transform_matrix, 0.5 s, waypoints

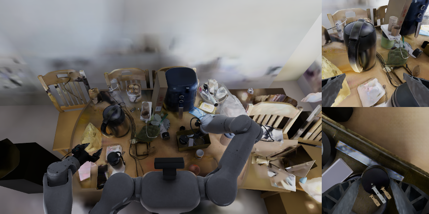R 437 -229 36, 14 10 -98, 60 -80 1, 39. L 249 403 305, 75 -32 -57, -37 -93 3, 83. Camera -148 17 1300, 55 2 -83, -1 -100 -2
right matrix: 0.788 0.598 0.144 0.437 0.590 -0.801 0.099 -0.229 0.175 0.007 -0.985 0.036; gripper: 0.039
left matrix: 0.543 -0.368 0.755 0.249 -0.189 -0.929 -0.317 0.403 0.818 0.030 -0.574 0.305; gripper: 0.083

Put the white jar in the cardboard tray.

right matrix: 0.788 0.598 0.145 0.437 0.590 -0.801 0.100 -0.229 0.176 0.007 -0.984 0.036; gripper: 0.054
